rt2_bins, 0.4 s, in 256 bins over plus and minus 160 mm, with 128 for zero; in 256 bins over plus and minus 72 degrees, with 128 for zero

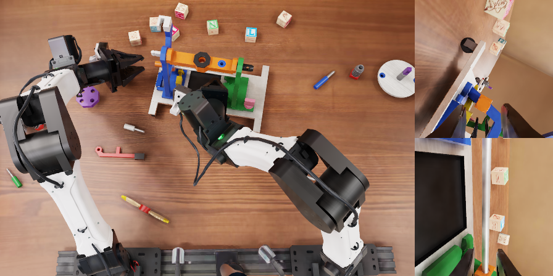R 430 17 83, 90 -8 -44, 43 -8 90, 18. L 502 217 68, 42 -85 -31, 47 -9 88, 30. Camera 37 35 886, 30 0 -95, -1 -100 -1

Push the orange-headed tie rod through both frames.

0 90 118 167 133 130 125 209 131 119 126 147 112 100 255
